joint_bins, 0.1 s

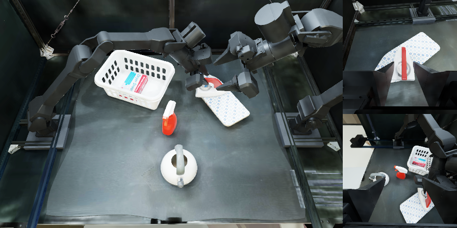R joints -1 69 73 -44 1 -1, 12 -123 302, 4 77 -64, 100 -3 2, 86. L joints 20 140 124 -36 18 22, 172 -126 107, -7 -66 -75, -99 12 -1, 43. Camera -420 12 777, 54 0 -84, -1 -100 0

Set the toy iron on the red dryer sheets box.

128 128 128 128 128 128 254 128 130 130 128 128 128 131
